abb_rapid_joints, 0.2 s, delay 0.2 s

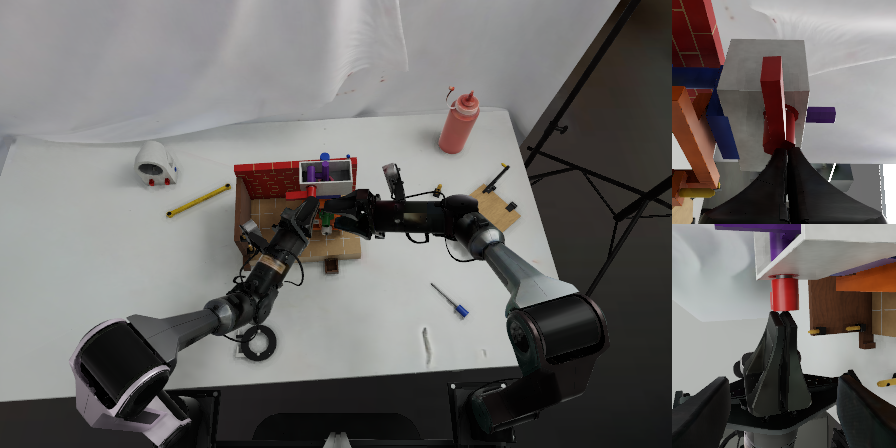R joints 16 100 -60 90 62 -32, 337 -15 249, 18 95 -27, -3 -26 -96, 61. L joints -43 99 -37 -17 -58 -83, 366 33 236, 87 -49 0, 1 2 100, 0. Camera -7 -10 940, 42 0 -91, -3 -100 -1
T_ROB_R: MoveAbsJ [16.2,100.0,-60.5,90.0,61.8,-31.8], vmax, fine, tool0;
T_ROB_R: g_MoveTo 61.1;
T_ROB_L: MoveAbsJ [-42.6,98.6,-36.5,-16.7,-57.6,-83.1], vmax, fine, tool0;
T_ROB_L: g_MoveTo 0.0;

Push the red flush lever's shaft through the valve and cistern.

T_ROB_R: g_MoveTo 62.2;
T_ROB_L: MoveAbsJ [-41.7,99.5,-38.3,-16.2,-55.8,-82.7], vmax, fine, tool0;
